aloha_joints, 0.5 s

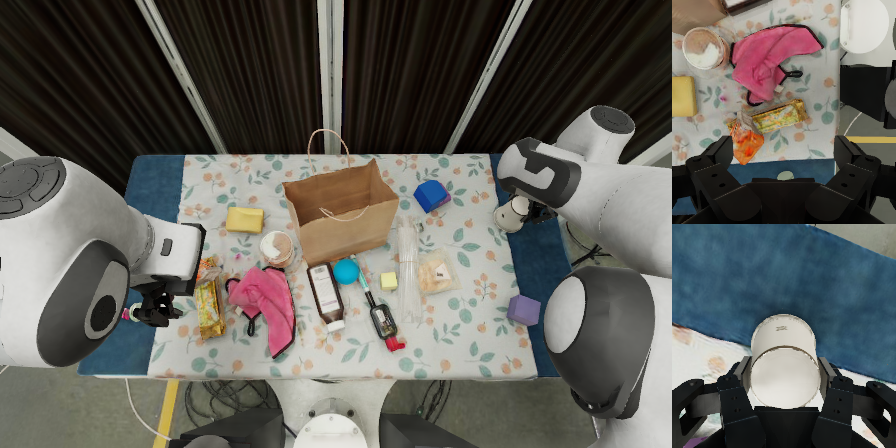R joints -12 31 -7 -109 5 139 5, 598 -445 76, -1 0 -100, -95 -33 1, 53. L joints -1 -41 0 -155 0 113 45, 325 247 298, -2 0 -100, -100 0 2, 85. Camera 198 -21 880, 39 3 -92, 4 -100 -1
[-0.013, -0.713, 0.002, -2.697, 0.004, 1.969, 0.777, 1.00, -0.206, 0.534, -0.118, -1.907, 0.092, 2.431, 0.079, 0.62]

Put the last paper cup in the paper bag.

[-0.013, -0.713, 0.002, -2.697, 0.004, 1.969, 0.777, 1.00, -0.170, 0.352, -0.126, -1.923, 0.059, 2.265, 0.129, 0.62]
